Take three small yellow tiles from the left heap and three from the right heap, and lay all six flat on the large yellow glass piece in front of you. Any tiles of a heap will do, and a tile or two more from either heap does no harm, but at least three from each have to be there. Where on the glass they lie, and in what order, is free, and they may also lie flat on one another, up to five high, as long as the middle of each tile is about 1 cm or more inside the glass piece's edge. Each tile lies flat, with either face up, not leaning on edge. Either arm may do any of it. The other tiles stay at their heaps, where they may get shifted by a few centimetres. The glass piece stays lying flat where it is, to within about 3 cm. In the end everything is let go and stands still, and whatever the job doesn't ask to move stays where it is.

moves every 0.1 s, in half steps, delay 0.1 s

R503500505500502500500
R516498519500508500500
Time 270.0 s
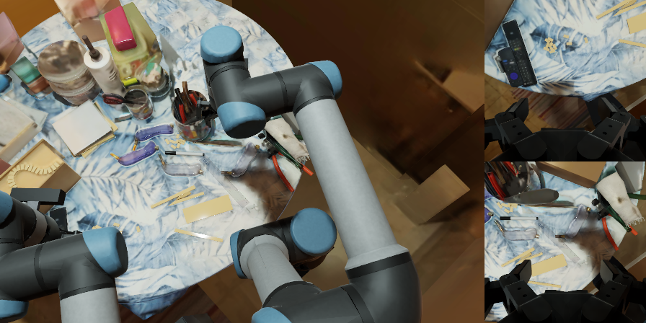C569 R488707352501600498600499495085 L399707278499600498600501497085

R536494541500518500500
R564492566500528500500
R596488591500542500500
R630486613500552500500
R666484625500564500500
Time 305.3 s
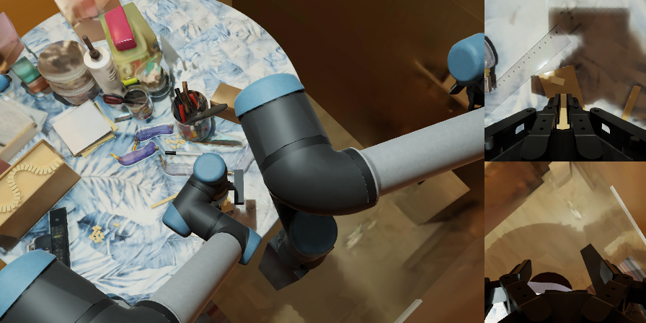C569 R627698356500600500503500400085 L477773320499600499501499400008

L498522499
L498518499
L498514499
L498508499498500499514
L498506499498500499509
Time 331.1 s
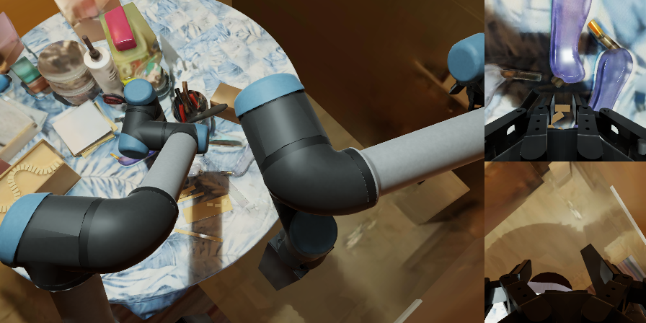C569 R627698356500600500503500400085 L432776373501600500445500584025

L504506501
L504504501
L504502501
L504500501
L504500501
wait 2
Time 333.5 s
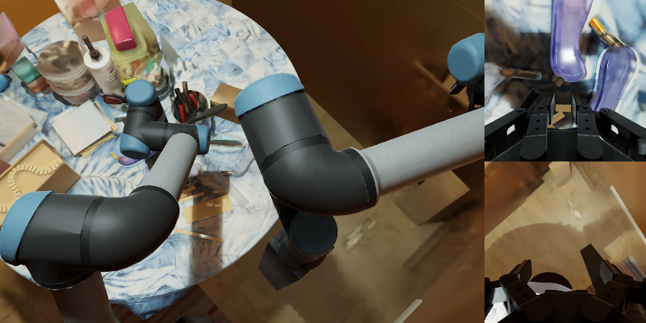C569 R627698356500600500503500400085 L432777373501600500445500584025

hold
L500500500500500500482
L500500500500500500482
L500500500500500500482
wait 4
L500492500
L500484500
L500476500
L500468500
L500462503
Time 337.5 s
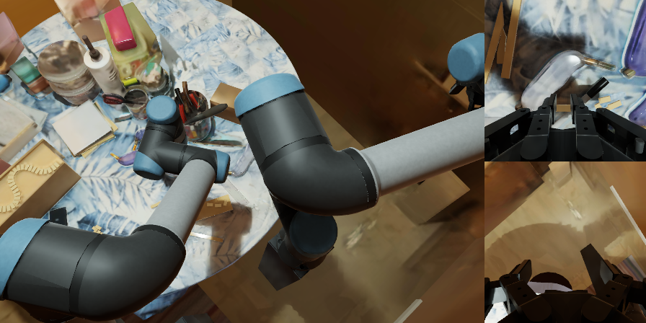C569 R627698356500600500503500400085 L453769349500600500430500572018

L595502286500456500490
L571510302500460500490
L550512332500468500490
L532512374501476498490
L520508419501484498490
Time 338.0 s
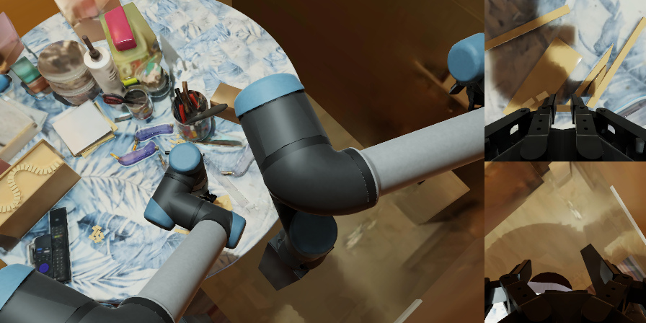C569 R627698356500600500503500400085 L465770320500600500417500556018

L511504454501490498490
L507500477
L504498490
L504498495
hold
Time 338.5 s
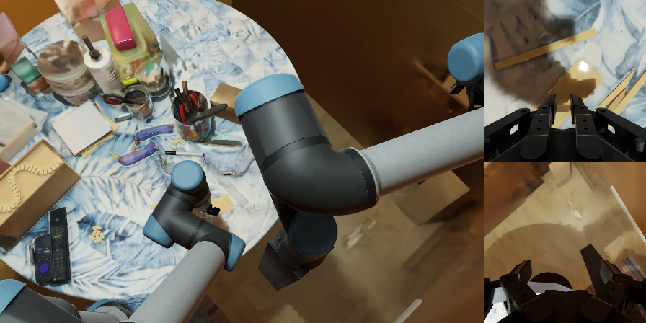C569 R627698356500600500503500400085 L466770314501600500415500552018

hold
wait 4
L499508502
L499516502
L499524502
L498532499
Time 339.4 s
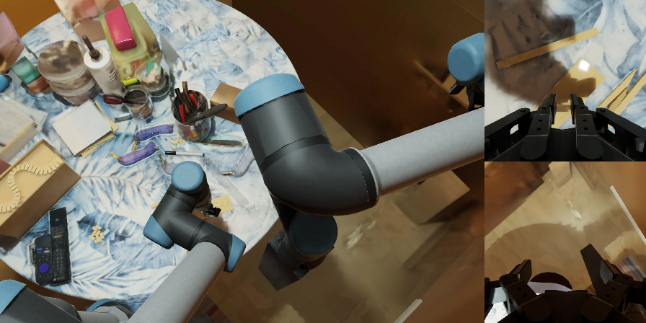C569 R627698356500600500503500400085 L467771314501600501415500552018

L498530499
L497528497
L497524497
L497520497
L497516497
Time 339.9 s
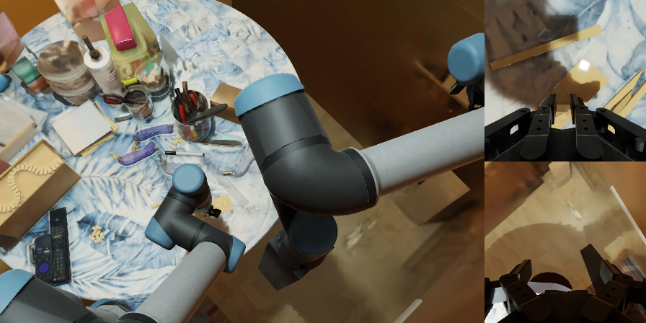C569 R627698356500600500503500400085 L467774314501600501415500552018

L498512499499500502514
L498510499499500502509
L498508499499500502509
L497506497499500502509
L497504497
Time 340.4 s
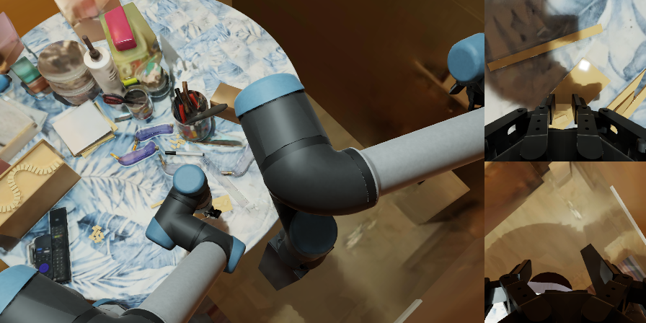C569 R627698356500600500503500400085 L467775314501600501415500552028

L498504499
hold
hold
hold
hold
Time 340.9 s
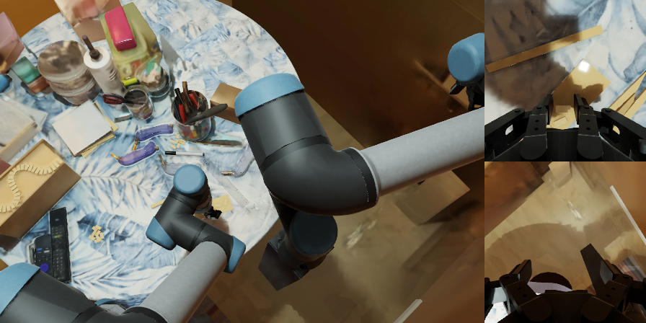C569 R627698356500600500503500400085 L466776314500600500415500552027

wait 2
L500488500
L500476500
L500466500500500500495
L500458503500500500495
L500454503500500500495
L500454503
L500462503
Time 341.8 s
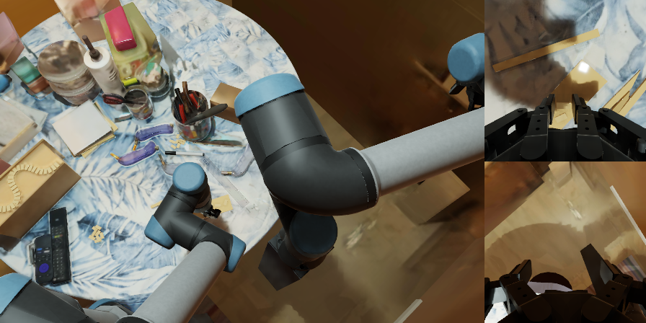C569 R627698356500600500503500400085 L466771314500600499415500552022

L500472503
L500482503
L502488504
L502492504
L500494503
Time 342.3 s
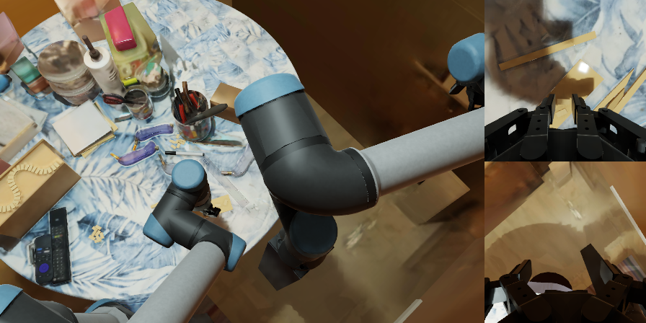C569 R627698356500600500503500400085 L466768314500600499415500552022

L502496501
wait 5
L500502500
L500502503501496498500
L499502507501490498500
L500502513503480497500
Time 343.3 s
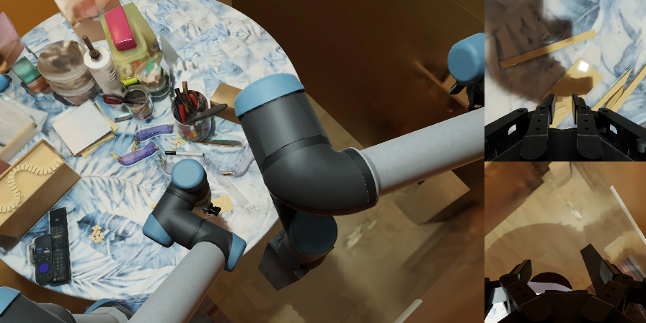C569 R627698356500600500503500400085 L467767314500600500414500551022

L500502518502472494500
L500502524502462494500
L499502531502454491500
L500504537504444490500
L499504541503438487500
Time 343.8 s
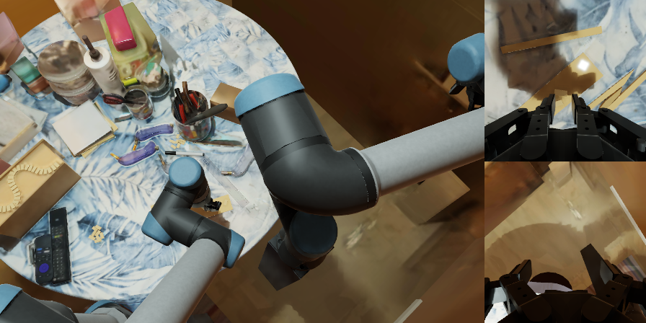C569 R627698356500600500503500400085 L467767318503600502406502535022

L498504548503430487500
L497502553503424484500
L494502556502418483500
L493502560503412481500
L490502563501408480500
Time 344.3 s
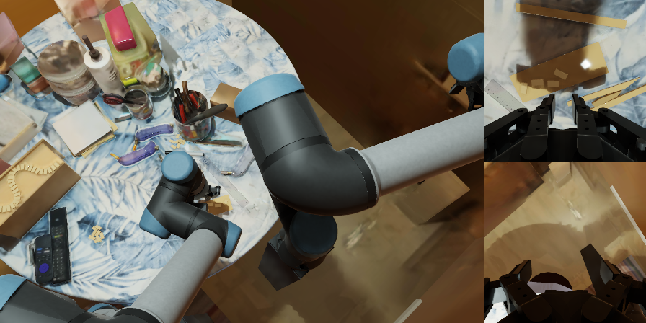C569 R627698356500600500503500400085 L466768325509599507400509498022

L488502566500404479500
L485502569500402476500
L481502571497400473500
L478504574496398470500
L474504576495396469500
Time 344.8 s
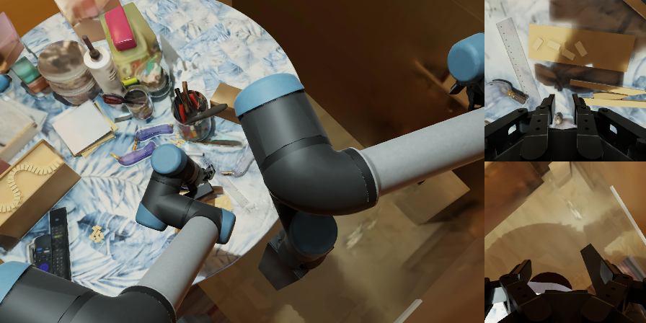C569 R627698356500600500503500400085 L464767335516598514416521450022

L471504576495394469500
L469504576495394466500
L466502573493394465500
L463502574492396464500
L460502571490396462500
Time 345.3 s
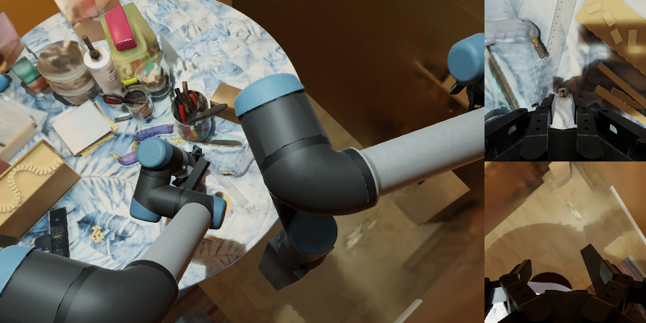C569 R627698356500600500503500400085 L460767347523595522459530414022

L458504570490400462500
L455504567490402460500
L455504564490404460500
L452504562490408460500
L453504557490412460500
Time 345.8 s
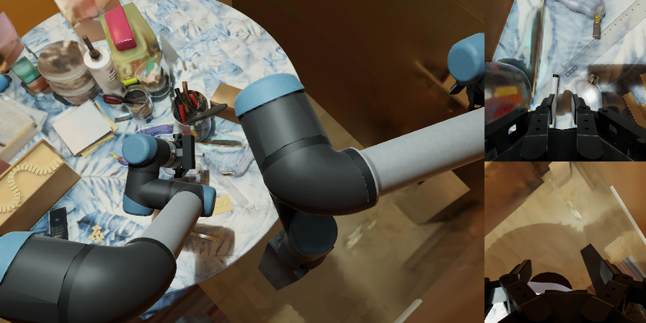C569 R627698356500600500503500400085 L454767357528591531514528405022

L453504554489418461500
L454504550490422462500
L454504547490428462500
L455504543490432465500
L457506537492438467500
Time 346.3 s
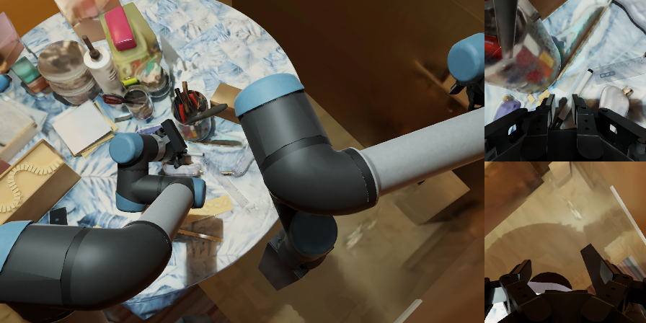C569 R627698356500600500503500400085 L447767365531587539556517419022

L461506533492444469500
L464506530492450472500
L468506525493458475500
L472504520494466479500
L478504516496472483500
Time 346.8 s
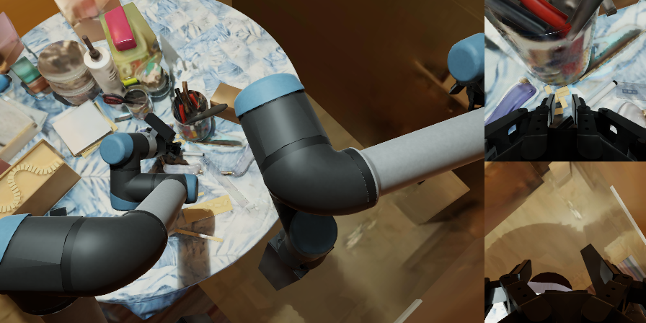C569 R627698356500600500503500400085 L442767369532583545577504436022

L484504510498480487500
L489506506498488493500
L492506503498492496500
L496506502
L496506502
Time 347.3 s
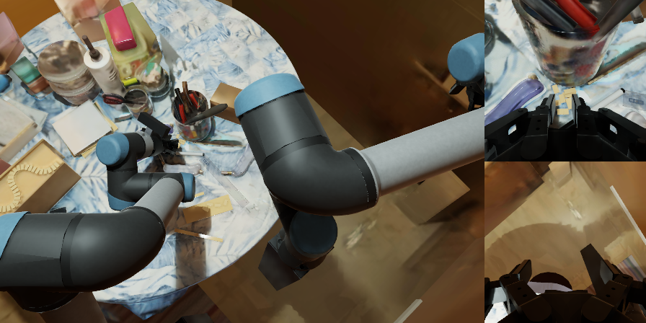C569 R627698356500600500503500400085 L441767371533582547582500443022

L497506500
L497504500
L497504500
hold
hold
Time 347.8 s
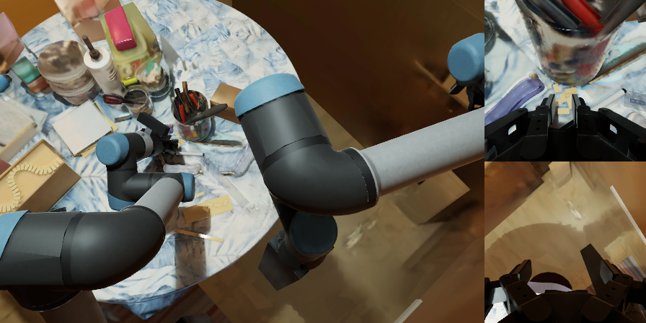C569 R627698356500600500503500400085 L440768371533582546583499443022

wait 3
L500504500
L500510500
L500516500500498500500
L501518498
L501518498500496500500
L501518498
L503518497
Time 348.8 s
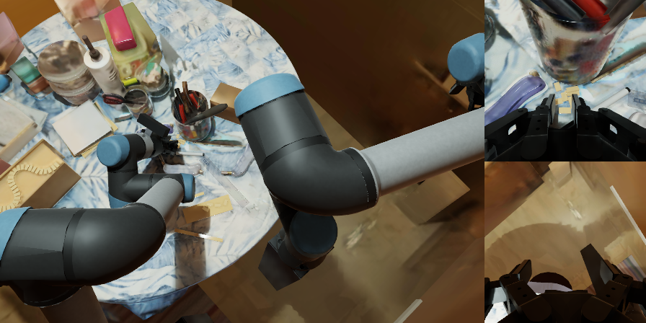C569 R627698356500600500503500400085 L440770371532582547583500444022

L503518497
L503516497
L504514498
L504514498
L504512498
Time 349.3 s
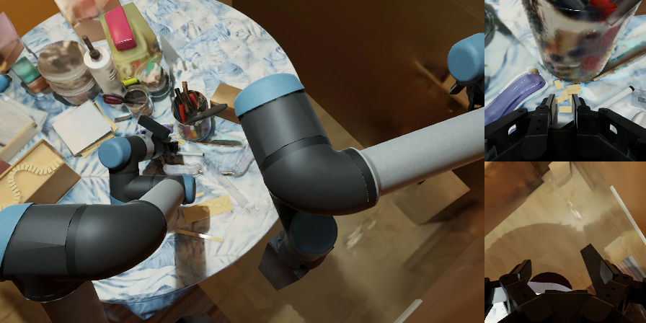C569 R627698356500600500503500400085 L440772371532582547584500445022

L504512498
L504512498
L504510498
L504510498
L504510498
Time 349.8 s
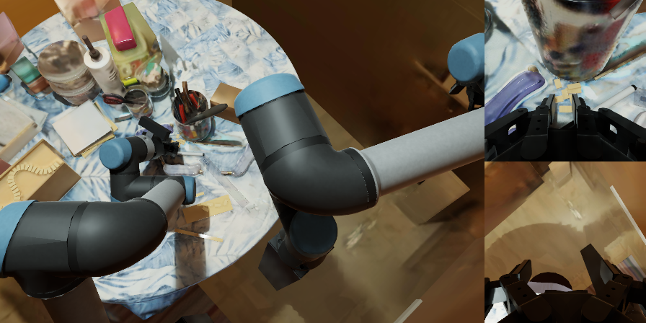C569 R627698356500600500503500400085 L440774371532582547584500445022

L505510497
L505510497
L504510495
L503510497
L503508497
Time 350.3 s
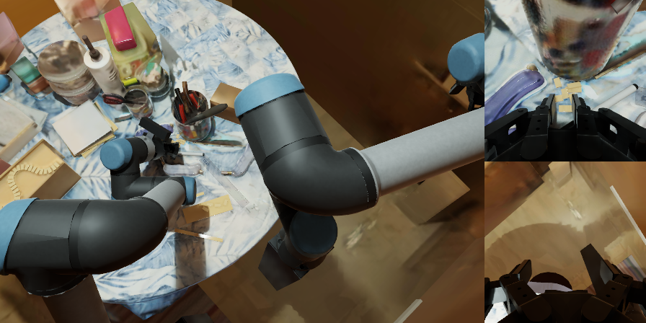C569 R627698356500600500503500400085 L440775371532582547584500445022

L504508498
L504506498
L503506497
L503504497
L504504498
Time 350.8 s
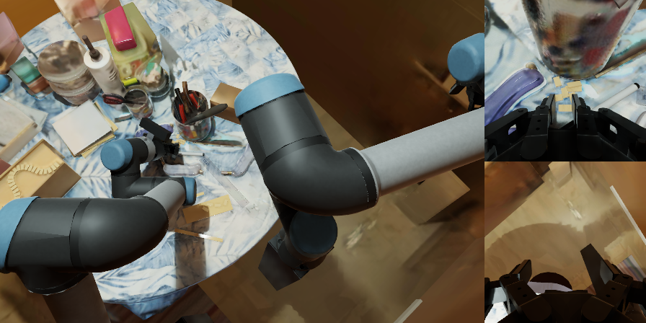C569 R627698356500600500503500400085 L440776371532582547583499445022

L504502498
L504502498
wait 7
L497500500500500500478
L497500500500500500478
L497498500500500500478
L499498502
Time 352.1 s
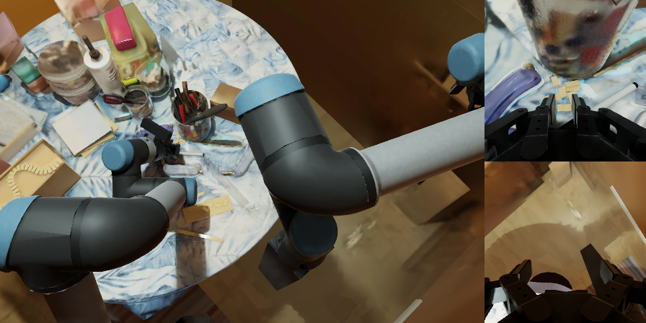C569 R627698356500600500503500400085 L440776370532582547583499445017

L499498502500500500484
L499498502500500500484
L499498502500500500484
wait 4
L500490500
L500482500
L500474500
L500468500
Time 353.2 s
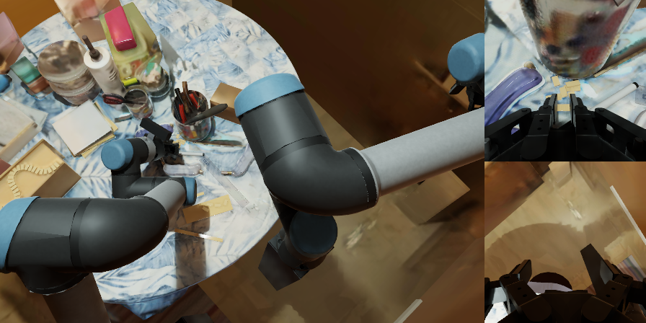C569 R627698356500600500503500400085 L440775370532583546583499445017

L500464500
L502462501
L502460501
L502460501
L502468501
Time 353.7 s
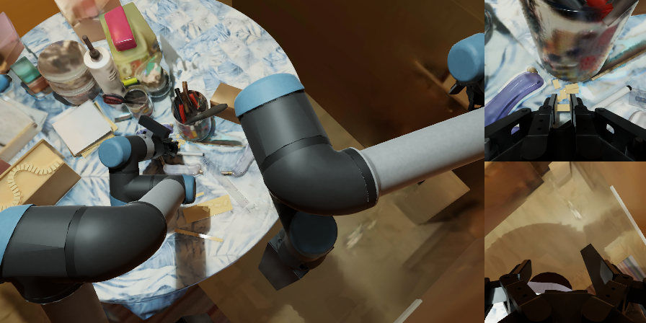C569 R627698356500600500503500400085 L440771370532583546583499445017

L500476503
L500484503
L500490503
L502492501
L502492501
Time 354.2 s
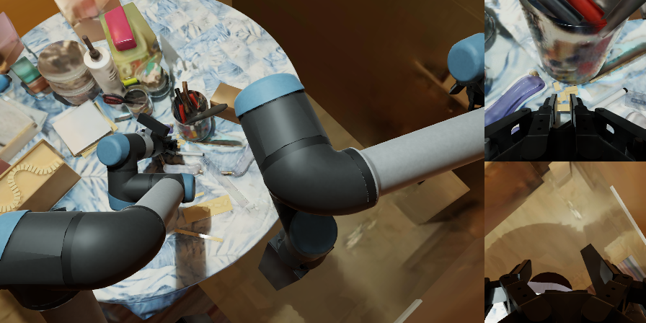C569 R627698356500600500503500400085 L440768370532583546583499445017

L502494501
L502496501
hold
hold
hold
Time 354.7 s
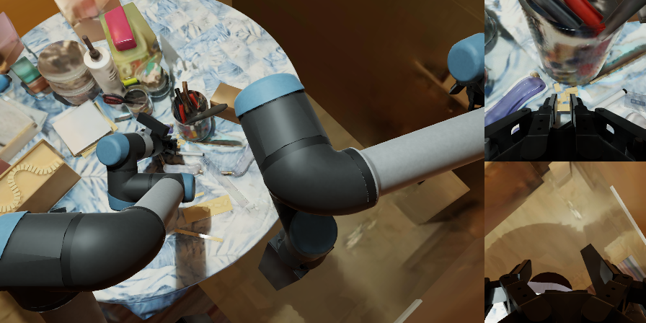C569 R627698356500600500503500400085 L440767371532582547583499445017

hold
L512500486
L536502449500506500490
L569504396500514500490
L599506334500524500490
L616508278500532500490
L594506312500526500490
L588506288500528500490
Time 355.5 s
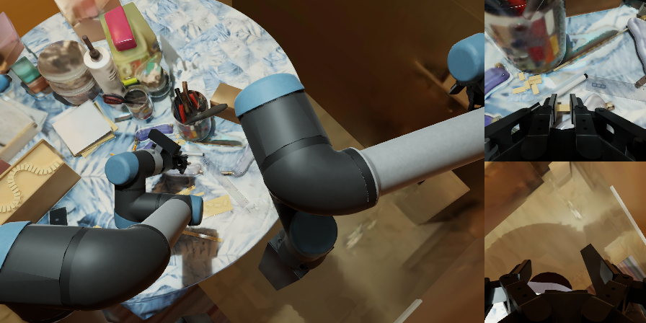C569 R627698356500600500503500400085 L453768350536582544578499437017

L576506283500528500490
L564506286500528500490
L548506316500524500490
L529504372500516500490
L516504421500510500490
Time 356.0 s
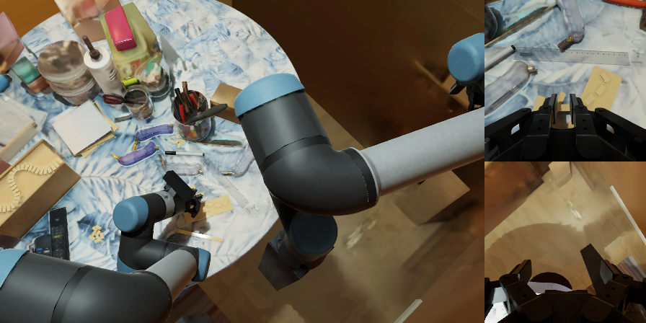C569 R627698356500600500503500400085 L463769321542582539569499427017

L508504457
L503502479
L502502489
L501502493
L500502497
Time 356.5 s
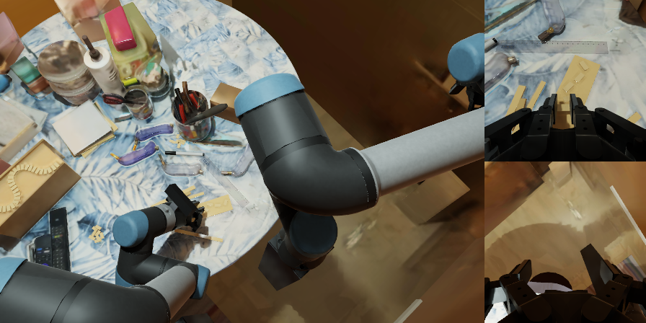C569 R627698356500600500503500400085 L464769316543582538567499426017

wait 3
L499508502
L499516502
L499524502
L499530502
L499528502
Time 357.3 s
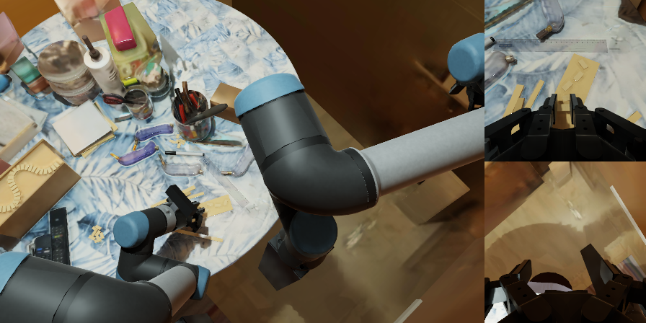C569 R627698356500600500503500400085 L464770316543582538567500425017

L499526502
L498522499
L498518499
L498514499
L498510499497500500514
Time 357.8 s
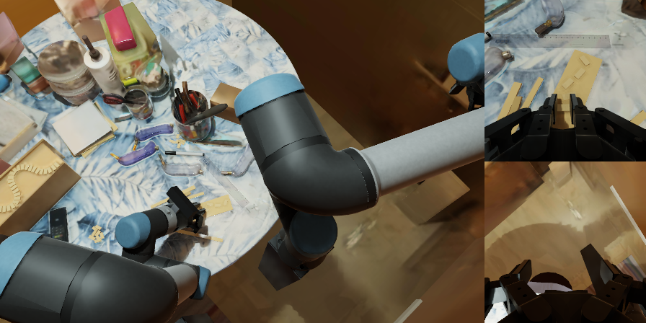C569 R627698356500600500503500400085 L464773316543582538567500425017

L498508499497500500507
L498506499497500500507
L497504500500500500507
L497504500
hold
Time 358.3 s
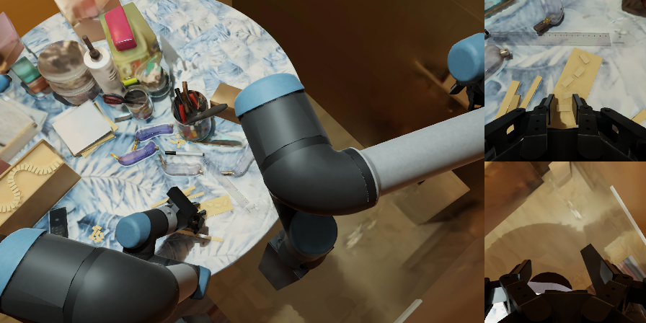C569 R627698356500600500503500400085 L464774315543582537566499425023

hold
hold
hold
hold
hold
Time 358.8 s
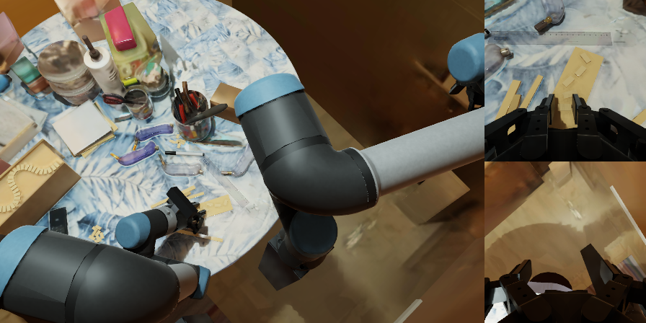C569 R627698356500600500503500400085 L463774316543582538567499425023

hold
L501490498
L500478500
L502468501500500500494
L502460501500500500494
L502456501500500500494
L502454501
L502464501
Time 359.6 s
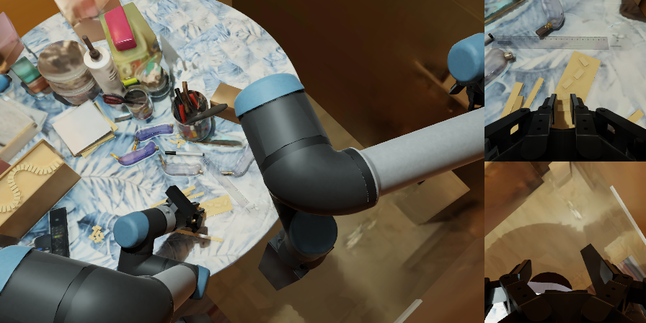C569 R627698356500600500503500400085 L463770315543582537567499425018

L502474501
L503484503
L502490504
L502492504
L502494504
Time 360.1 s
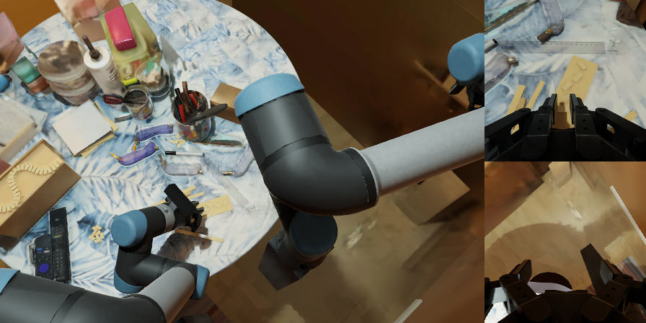C569 R627698356500600500503500400085 L463767315543582537567499425018

L502496501
hold
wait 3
L493502526499492502500
L478504592499474502500
L452510681497448503500
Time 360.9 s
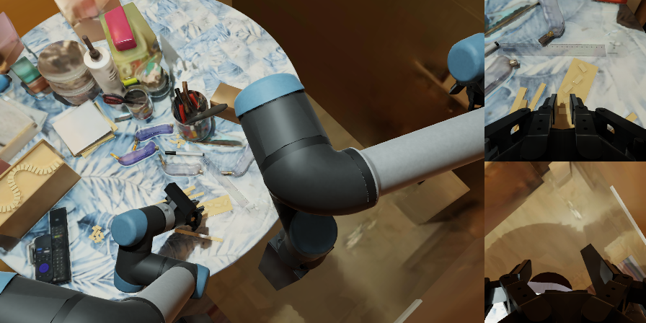C569 R627698356500600500503500400085 L463766317542582538568499427018

L421516762496424502500
L428516726497434500500
L408522751500426500500
L398524740501426498500
L415522683500442500500
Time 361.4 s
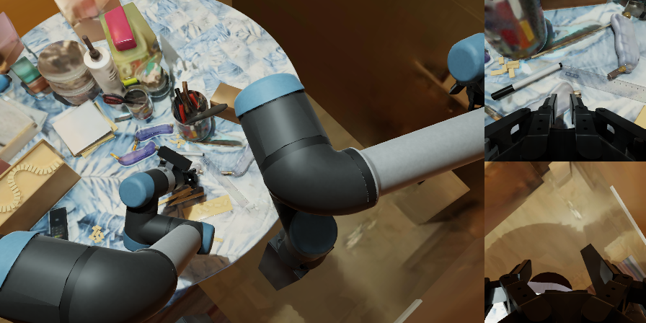C569 R627698356500600500503500400085 L453768352526583550589499454018

L426520647501452498500
L450516592500470500500
L467514553500482500500
L481512528498490499500
L488510514
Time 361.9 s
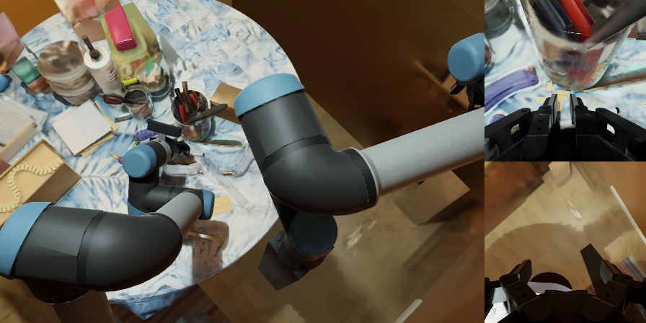C569 R627698356500600500503500400085 L445769370517582555596499472018

L493508505
L494508500
L496506499
L497506497
hold
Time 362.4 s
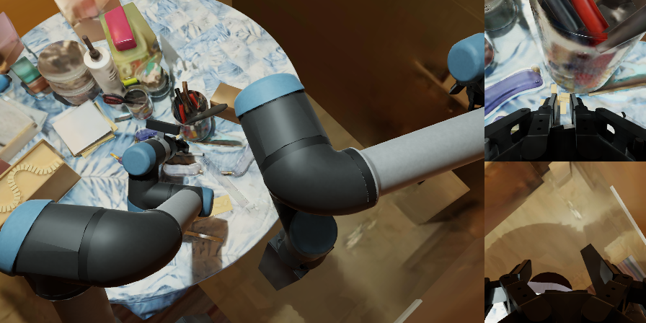C569 R627698356500600500503500400085 L444770371516582555596499473018

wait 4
L500502500
L500506500502498501500
L500510500
L500512500502496501500
L503514500
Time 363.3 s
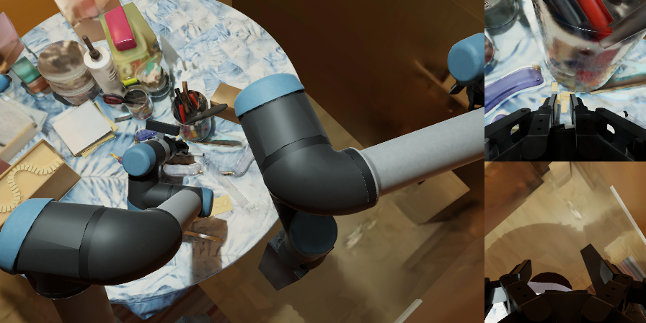C569 R627698356500600500503500400085 L444771371516582555597499474018

L503514500
L503512500
L503512500
L503510500
L503510500
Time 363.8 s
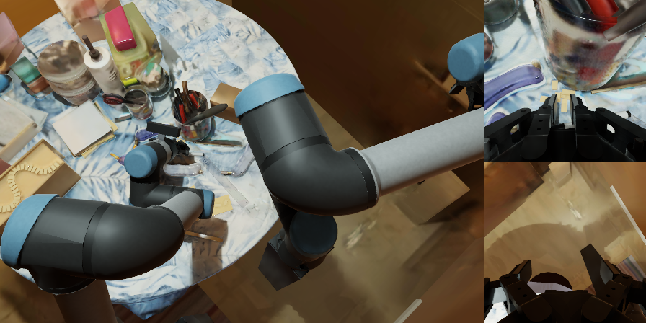C569 R627698356500600500503500400085 L444773370515582555597499475018

L503508500
L502508501
L502508501
L502508501
L502508501
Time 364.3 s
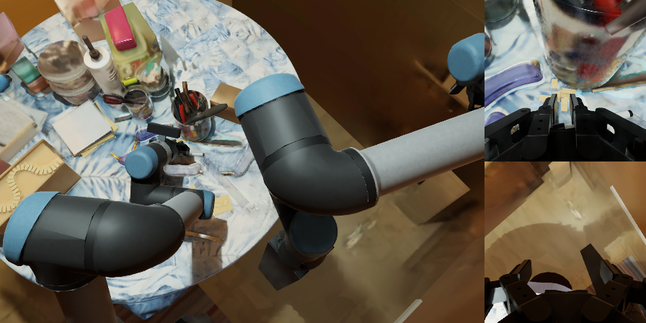C569 R627698356500600500503500400085 L444774370515582555597499475018

L502508501
L502508501
L502506501
L502504501
L502504501
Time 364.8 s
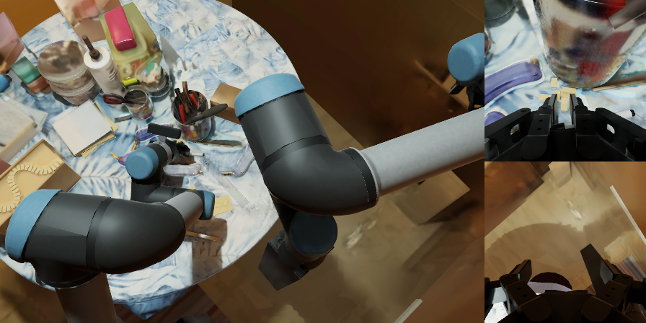C569 R627698356500600500503500400085 L444775370515582555597499475018

hold
hold
hold
hold
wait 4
L500500500500500500483
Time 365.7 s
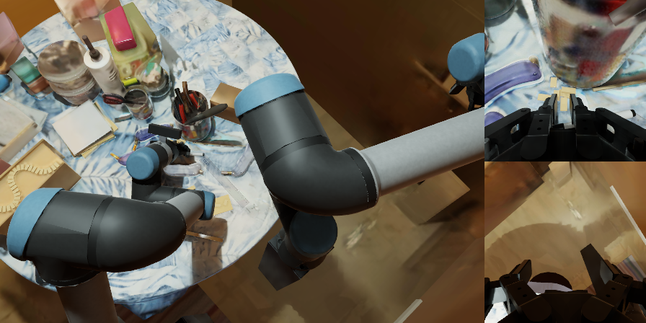C569 R627698356500600500503500400085 L444776371515582555597499475018

L500500500500500500483
L500500500500500500483
hold
L500500500500500500493
L500500500500500500492
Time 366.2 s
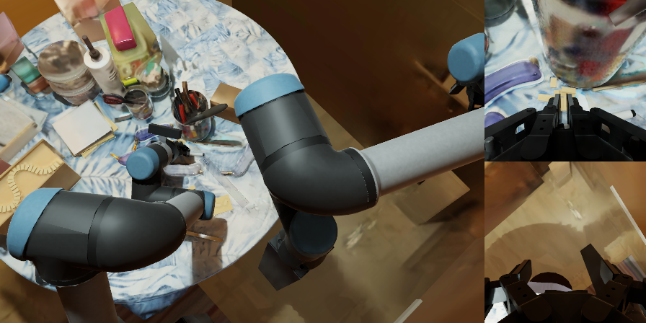C569 R627698356500600500503500400085 L444776371515582555597499475008

L500500500500500500492
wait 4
L500490500
L500480500
L500472500
L500462500
L500458500
L502456501
L502464501
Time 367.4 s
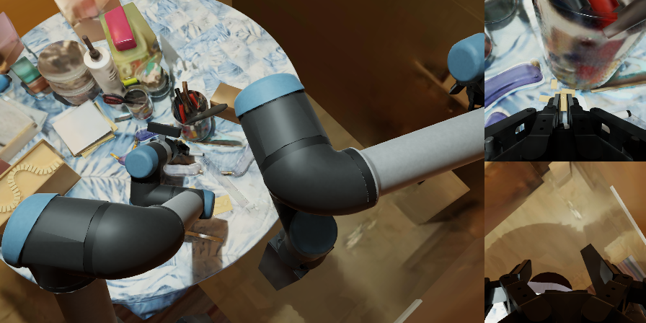C569 R627698356500600500503500400085 L444772370515582555597499475008

L502472501
L499480502
L499486502
L499490502
L499492502
